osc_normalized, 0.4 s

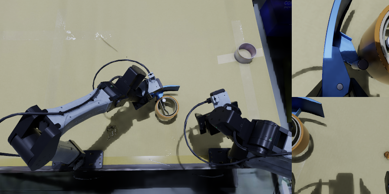R 148 -190 163, 60 22 -77, 35 -94 0, 97. L 242 24 77, 24 -51 -82, -91 -42 -1, 24. Camera -49 26 892, 33 1 -94, -1 -100 -2

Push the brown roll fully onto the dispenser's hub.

[0.002, -0.002, 0.007, 0.000, -0.001, -0.004, -1.00, 0.068, 0.198, 0.008, 0.005, -0.009, 0.460, 1.00]
